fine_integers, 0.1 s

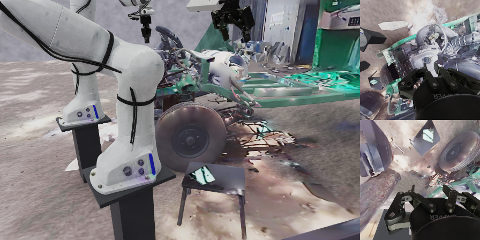R 348 -362 745, 48 1 -87, 3 100 3, 88. L 517 617 722, 0 0 -100, 74 67 0, 30. Camera -251 -892 761, 54 77 -35, 82 -57 0
34773,-36243,74472,532,26352,259,8791,51717,61734,72236,12712,28709,32,2980

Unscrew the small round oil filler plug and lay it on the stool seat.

34773,-36242,74473,532,26352,260,8791,51668,61717,72047,12710,28713,35,3009
